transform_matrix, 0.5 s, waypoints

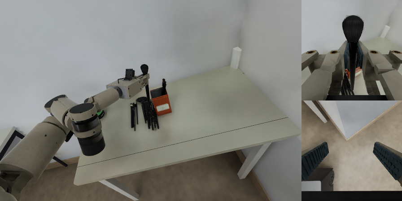R 449 -434 -203, 41 -2 -91, -1 -100 2, 76. L 654 350 284, 90 13 -42, 15 -99 2, 13. Base. Head 32 50. Camera 297 22 624, 51 49 -70, 47 -85 -25
right matrix: 0.913 -0.009 0.408 0.449 0.002 -1.000 -0.025 -0.434 0.409 0.023 -0.912 -0.203; gripper: 0.076
left matrix: 0.411 0.149 0.899 0.654 0.081 -0.989 0.127 0.350 0.908 0.021 -0.419 0.284; gripper: 0.013
base: 0.000 0.000 0.000
head: 0.558 0.871

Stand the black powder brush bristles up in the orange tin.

right matrix: 0.913 -0.008 0.409 0.449 0.002 -1.000 -0.024 -0.434 0.409 0.023 -0.912 -0.203
left matrix: 0.046 -0.070 0.997 0.696 -0.085 -0.994 -0.066 0.331 0.995 -0.081 -0.052 0.297; gripper: 0.000
base: 0.000 0.000 0.003
head: 0.557 0.870
